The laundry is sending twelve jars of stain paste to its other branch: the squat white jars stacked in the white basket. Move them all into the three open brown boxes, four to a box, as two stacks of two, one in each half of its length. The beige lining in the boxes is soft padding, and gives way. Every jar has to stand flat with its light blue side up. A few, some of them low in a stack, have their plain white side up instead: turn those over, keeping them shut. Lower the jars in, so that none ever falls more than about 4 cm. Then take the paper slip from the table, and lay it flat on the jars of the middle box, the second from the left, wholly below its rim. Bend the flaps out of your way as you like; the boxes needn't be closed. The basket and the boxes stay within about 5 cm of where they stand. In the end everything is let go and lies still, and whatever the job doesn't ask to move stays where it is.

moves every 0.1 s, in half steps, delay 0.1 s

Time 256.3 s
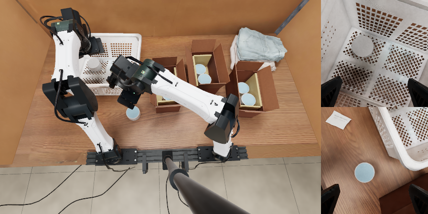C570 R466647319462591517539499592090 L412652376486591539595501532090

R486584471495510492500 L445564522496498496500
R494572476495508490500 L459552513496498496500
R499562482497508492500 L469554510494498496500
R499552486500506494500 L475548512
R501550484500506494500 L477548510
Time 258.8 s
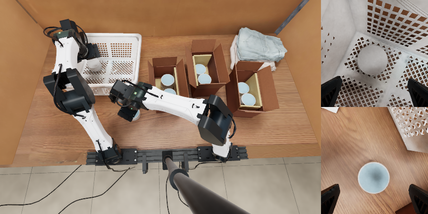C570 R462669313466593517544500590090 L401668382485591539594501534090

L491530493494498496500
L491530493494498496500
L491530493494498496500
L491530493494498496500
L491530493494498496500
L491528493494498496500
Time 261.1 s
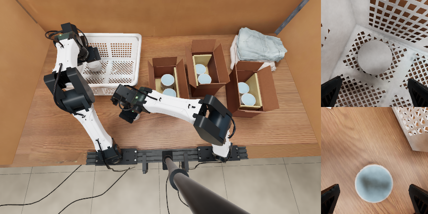C570 R462677313465592518544500590090 L400673380487593535594501534090

R504540498 L498492504
R502534498 L498494504
R502534500 L498496502
R504534500 L500496502
R504532500
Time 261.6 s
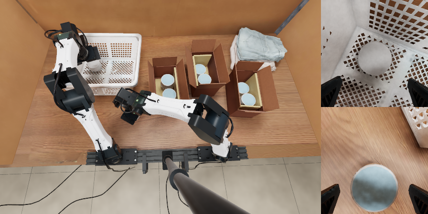C570 R462683312465592518544499590090 L400672381486593535594501534090

R504526500
R504526500
R504528500
R504526500
R504520498
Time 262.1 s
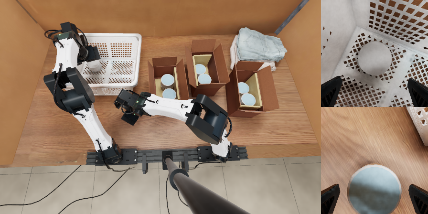C570 R462686312465592518544499590090 L400672381486593535594501534090

R504516500
R502512500
R502512500
R502512500
R502512500
R502512500
R502510500
R502506500
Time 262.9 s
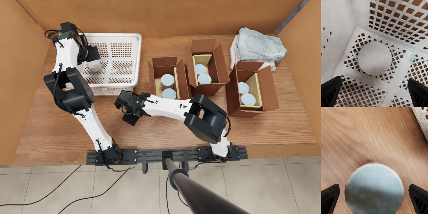C570 R462687312466593517544499590090 L400672381486593535594501534090

hold
hold
hold
R492484505500500504460
R486468507503500508460
R483440509505500510460
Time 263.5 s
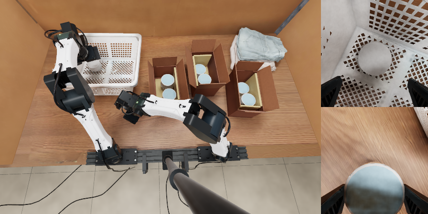C570 R463688312467593517544499590071 L400672381486593535594501534090

R479412510505500514460
R477378510507500516460
R475346512507500518490
R471358514510500521490
R471334514512500525490
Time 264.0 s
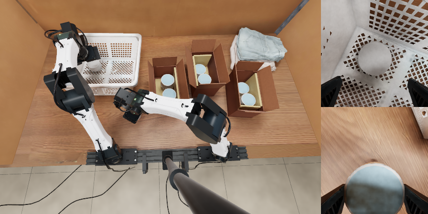C570 R464681312471594515544499590072 L400672381486593535594501535090

R485322511510500521490
R487346509510500521490
R486340527512498523490
R501340538509494515490
R512338557511490513490
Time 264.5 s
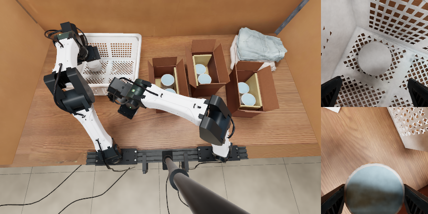C570 R464662312470594516544499590072 L400672381486593535594501535090

R516348579511488515490
R530388582509486507490
R535420574506482504490
R535440568504480504490
R533446564506478506490
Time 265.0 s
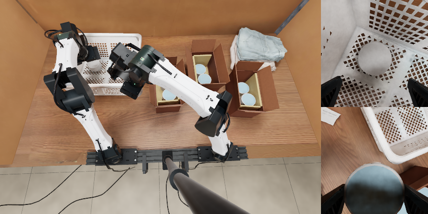C570 R471641327470594518541496591072 L400672381486593535594501535090

R534450562507478508490
R538452557509478509490
R544458559509478509490
R548462559509478509490
R550468559509478509490
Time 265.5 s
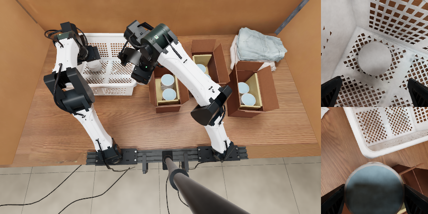C570 R480636340470594518534493594072 L400672381486593535594501535090

R550470557509478509490
R554470552511478507490
R554468552511476509490
R558466550513476509490
R558468550513478511490
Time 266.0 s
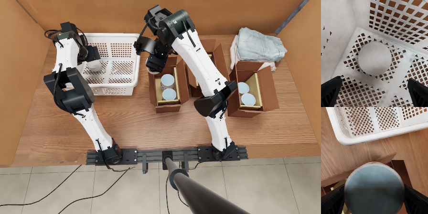C570 R494635354468593518526490596072 L400672381486593535594501535090

R559468546515478511490
R559466542515478511490
R563466538515476509490
R565464536515476509490
R565462536517478511490
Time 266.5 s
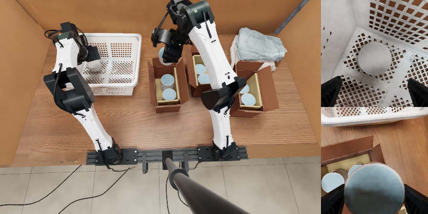C570 R507634363467592520519486597072 L400672381486593535594501535090

R565466536519478511490
R566468531519478509490
R570464523519478509490
R570458519521478509490
R571456515521478509490
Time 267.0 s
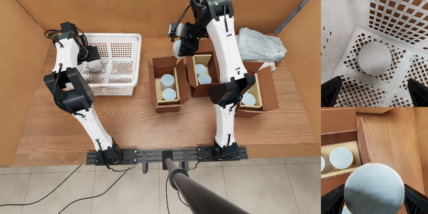C570 R523635372465591523512480597072 L400672381486593535594501535090

R573450511523478508490
R573448509523478508490
R572456503521478509490
R570462499521478507490
R564472496517480507490
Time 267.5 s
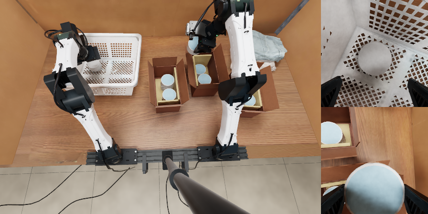C570 R541636378463590525505475597072 L400672381486593535594501535090

R553468490517480507490
R539458489519482509490
R527456490519484509490
R517456491517486509490
R514456493515490509490
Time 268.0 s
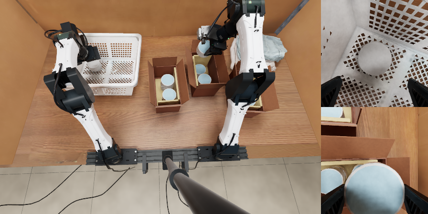C570 R552642379462590522498476597072 L400672381486593535594501535090

R510456493515492509490
R510460495513492509490
R504462494511494509490
R500466498511494509490
R498470500509496509490
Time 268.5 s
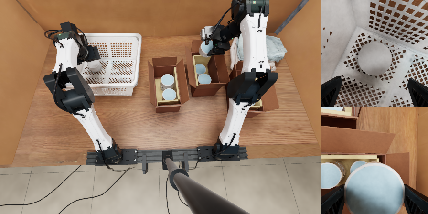C570 R555642379462590522496474596072 L400672381486593535594501535090

R498476502507496510490
R498476502507496510490
R498476504507496510490
R498474502507496510490
R496470502509496509490
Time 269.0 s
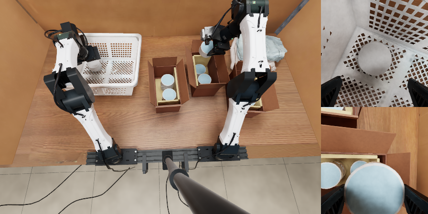C570 R555642379461590521495475597072 L400672381486593535594501535090

R496470500509498509490
R496470500509498509490
R496470500509498509490
R496470500509498509490
R496470500509498509490
R498470500509498509490
R496470500509498509490
R498472500509498507490
R498472498508498505490
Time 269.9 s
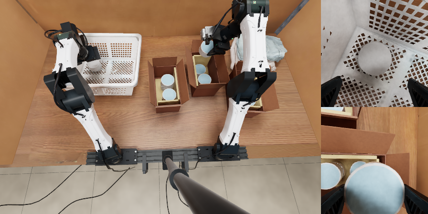C570 R555642379460589522495474596072 L400672381486593535594501535090

R498474498506498506490
R498474498506498506490
R498474498508498505490
R498474498508498505490
R498474496506498506490
R498472494506498506490
R498470494506498506490
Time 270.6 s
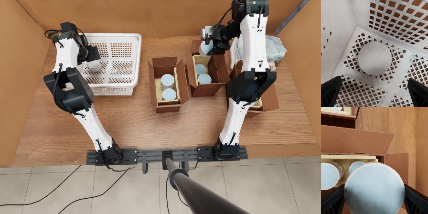C570 R555643380460589522495474596072 L400672381486592535594501535090

R500490496502498506490 L496520506
R500510496496498504490 L495540512
R502538496488498503490 L491568519
R502558498482498501490 L493600517494502496500
R502580498476498502490 L496616506488502495500
R502592496472498500490 L498616500486502495500
R501590492474498500490 L502592494488500495500
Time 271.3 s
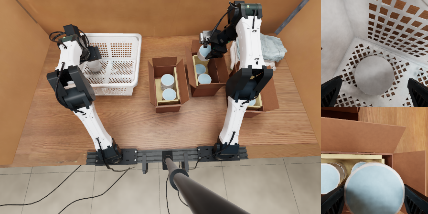C570 R555653380460591514495483598072 L398679387485590540594500535090

R501576492478498498490 L501574490490500495500
R499552492484498499490 L503560486490500497500
R498542494488498499490 L505554484490502497500
R498536496490498501490 L505554482490502495500
R498534494490498501490 L505552482490500495500
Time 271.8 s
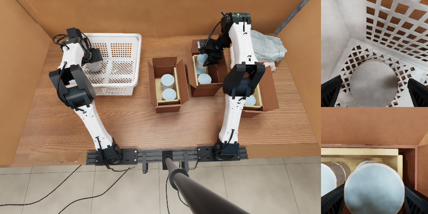C570 R556666380461592502495496600072 L397683389485590540594500535090

R498530494492498501490 L505552482490500495500
R498524494494498500490 L505552482490500495500
R498520496 L505552482490500495500
R496520496 L505550482490502495500
R496520496 L505552482490502495500
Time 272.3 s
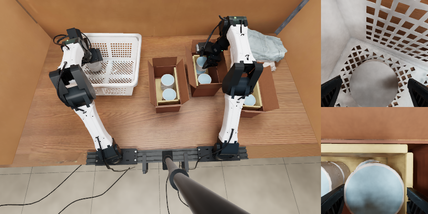C570 R556672379462592498495500600072 L397684388485591540594500535090

R496512494496498502490 L505542484490500497500
R496508496 L503532488492500497500
R496512496 L501530488494500498500
R496510496 L501530488494500498500
R496508494 L501530488494500498500
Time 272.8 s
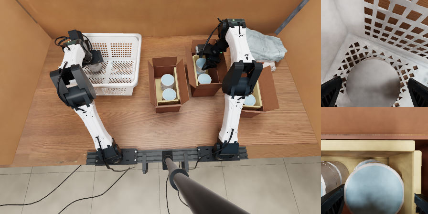C570 R556676379462592497495501600072 L398686388486591538594500534090

R496500496 L501528488494500498500
R496500496 L501526490494500498500
R496500496 L501526488494500498500
R496500496 L501526488494500498500
R496500496 L501526488494500498500
R494498498 L501526488494500498500
R494498498 L501526488494500498500
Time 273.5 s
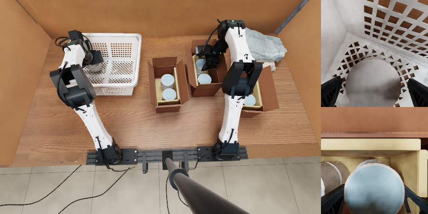C570 R556676379462592497495502600072 L398687388486591538594500534090

R496498498 L501522492
R496498498 L500516494
R496498498 L498510496
R496498498 L498506498
R496498498 L498506498
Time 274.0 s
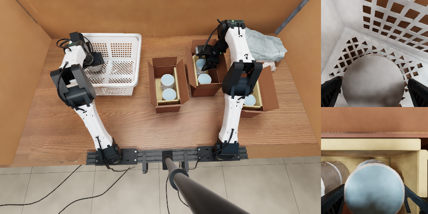C570 R556676379462592497495502600072 L398689386486592536594500534090

R494498498 L498506498
R494498498 L498506498
R496498498 L498506498
R496498498 L498506498
R496498498 L498504498
R496498498 L498504498
R496498498
R496498498
R496498498
R496484504504500502514 L496482506504502502460
R497470508508500501511 L495464512508502503460
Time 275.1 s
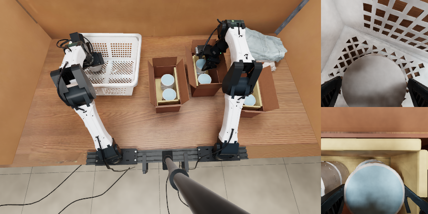C570 R556676379462592497495502600072 L398689386486592536594500535081

R497424510518500501509 L499422510512502503460
R497376514528500502500 L503380508516500503460
R499334510538500503500 L517340515524500500460
R497356510536500503500 L514344525530500502490
R496394506528500502500 L505354538534500506490
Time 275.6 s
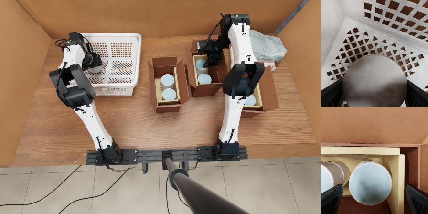C570 R556665380461592504495493600082 L399687383488594532594500534072

R498392500528500504500 L517336537538498503490
R500420498520500503500 L516356535534498502490
R496382496530502506500 L533324548544498497490
R498392496528504504500 L533338546540500497490
R500410494522504502500 L531356538534500500490
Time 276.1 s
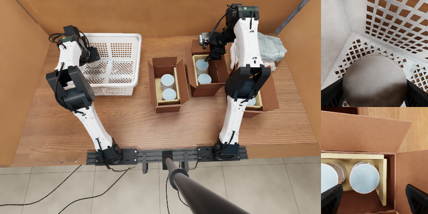C570 R555652381459590514494482598082 L400676386488590541593496536072

R500394494526506506500 L545338541542500495490
R500416496520506505500 L539354535538500495490
R502426496518506505500 L532362532534502498490
R494408494517516513500 L545332541544502495490
R494420494515516511500 L539342535540502497490
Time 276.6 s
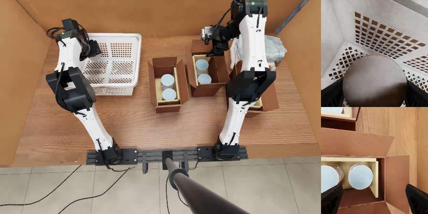C570 R554642380457588522496474596082 L404668390492587549592488537072

R498430496513514509500 L534352530538502499490
R492410495515518515500 L549326539546502495490
R492422495513516513509 L540342531542502495490
R495430492511512509509 L536354526536502497490
R489428491509516513505 L544346525540504493490
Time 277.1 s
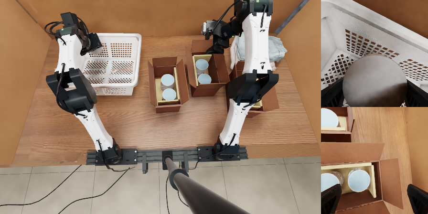C570 R552636380454585527505472596088 L409659394494582557592482535072

R491440493507514512500 L538358521536502495490
R483440491501520518500 L552342526541504491490
R485442493505516514500 L546350521540504495490
R489448493505512512500 L537358517536504497490
R489446491505514512500 L539354513536504495490
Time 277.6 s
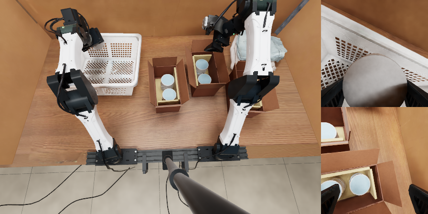C570 R551632380451582530514474595090 L413654397498578563591475534072

R479440489497522520500 L558356520543506489490
R481446489499520518500 L556360520541506491490
R473442488494524523500 L577362513543510483490
R467452484484528527500 L591386506544512477490
R461456483476532530500 L605406505546514471490
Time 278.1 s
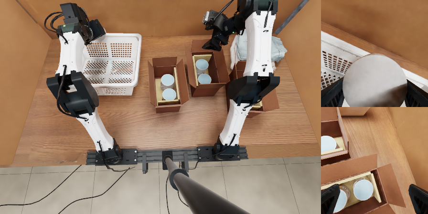C570 R549628380447579532527480594090 L419643403503565576590465527072

R459462483472534532500 L614418492544518469490
R459468487468534532500 L617418484542520467490
R461478489464536535500 L612404472544522467490
R461478491464536535500 L610390466544524467490
R461482487462536535500 L605380458544526469490
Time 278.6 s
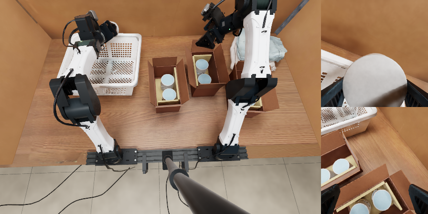C570 R542624378440574529547504588090 L436642405519543588583445509072

R458472479462536535500 L603376453544526471490
R458456471464534535500 L600378445540528471490
R459440465468534534500 L596382439538528473490
R459430465468534536500 L590380436536530475490
R461430463466532536500 L585378432535530478490
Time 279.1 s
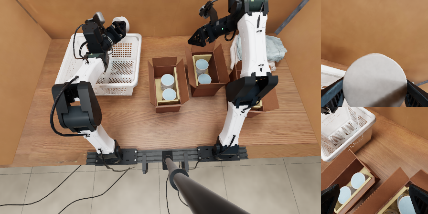C570 R535625377432569525561534572090 L452631400536517592573433484072

R461430461464530537500 L579376430533530480490
R461432461462530537500 L577374426531528482490
R461428459460528537500 L575376421531530482490
R463426455460526537500 L574380417531530482490
R465424452460524535500 L574388413529532482490
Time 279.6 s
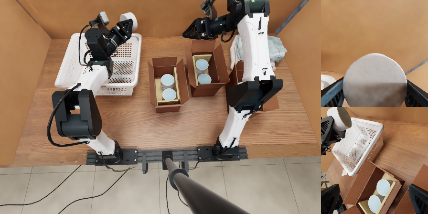C570 R529618372423560524562561549090 L464619391550497587561430463072

R466424450458522535500 L574398411527532484490
R466424450456522533500 L572408407525534484490
R466426450456520533500 L569414405523534484490
R468430450456518531500 L568436409519536485490
R470432450454516531500 L566452413515536485490
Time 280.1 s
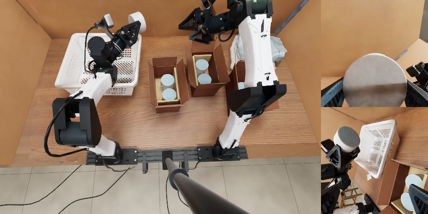C570 R522609366416550520554582522090 L476610379563481575546431444072

R473436452452514529500 L565480421505538488490
R473440452452514529500 L565496427501538488490
R475444454452512527500 L556496436499534490490
R477444452450510526500 L550502446497530492490
R477452458450508524500 L536502463498522494490
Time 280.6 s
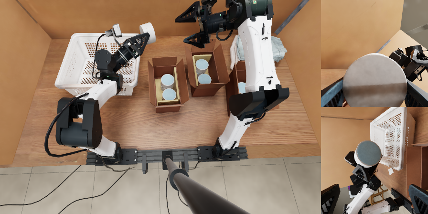C570 R517602361410541515540591490090 L487612367575475561529430435072

R477462463447508522500 L528496474498516496490
R476474472447506520500 L519490483500510496490
R476484478447506518500 L515482483502506498490
R479492483447506516500 L513482487504504498490
R479502487447504512500 L513480487504504498490
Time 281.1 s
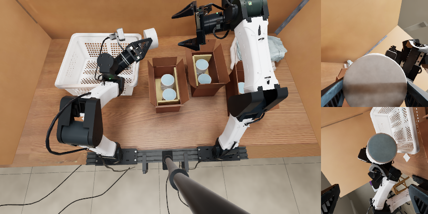C570 R513601358406533507528587458090 L489615364579475557523427436072

R485498489461502509500 L513478487504504498490
R488504495468502506500 L513478487504504498490
R490512501474502504500 L513478487504504498490
R490518505476500502500 L511478487506504498490
R490522507478500502500 L511478487506504498490
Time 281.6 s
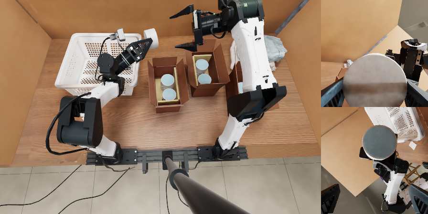C570 R510601356405530502522576439090 L490615364579475556523427436072

R491522509480500501500 L509478489
R492514505482500503500 L507480491
R492510503486500503500 L507480491
R492510503488500503500 L507480491
R494510502492500501500 L507480491
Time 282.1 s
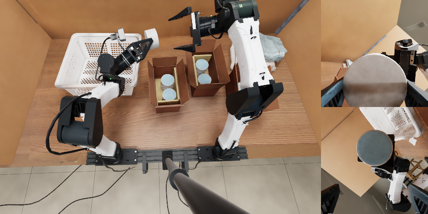C570 R510604357404529500522571433090 L490615364579475556522427435072

R494508500494500500500 L507480491
R496506500 L505482492
R496506500 L502482494
R496502498 L500484494
R496502498 L500484496
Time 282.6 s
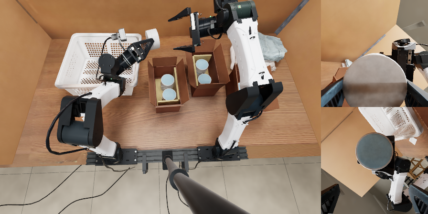C570 R509605358404529500521570432090 L491615364579474555522427435072

R496502498 L500484496
R496502498 L500484496
R496502498 L500484496
R496502498 L500484496
R496502498 L500484496
L500484496
L500484496
L500486496
L500486496
L500488496
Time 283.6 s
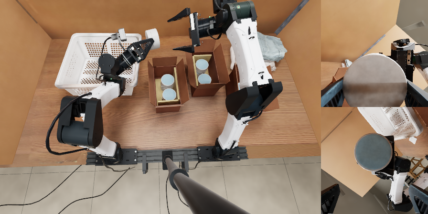C570 R509605358404529499521569431090 L491614363579474555521427435072

L500488498
L500490498
L500490498
L500490498
L500490498
L500490498
L500490498
L500492500
L500494500
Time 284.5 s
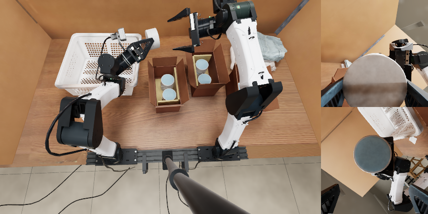C570 R509605358404529499521569431090 L491613363579474555521428434072

L500496500
L500496500
L500496502
hold
L500496502
L500496502
L500496502
L500496502
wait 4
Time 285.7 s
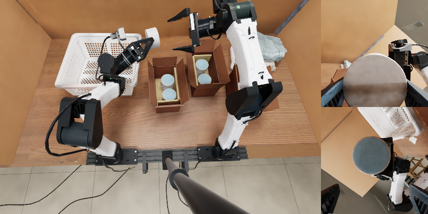C570 R509605358404529499521569431090 L491613363579473554521428434072

hold
R484494495
R465486492
R449488486
R443488482
R455500493494504496500
R472506504494506496500
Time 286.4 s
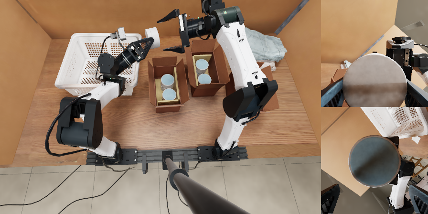C570 R499606358404527496522571433090 L491612363579473554521428434072

R487508513498508496500
R495514518498508494500
R499518520498508494500
R498518522500506496500
R498522524500506496500
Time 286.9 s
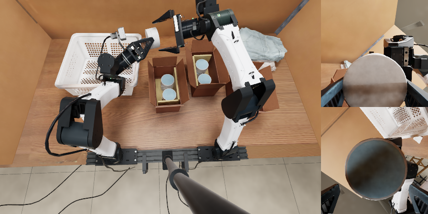C570 R496607359404527497522570432090 L491612363579473554521428434072

R498528524498504496500
R498530524496504494500
R498530526498504494500
R498524524500504496500
R499512518
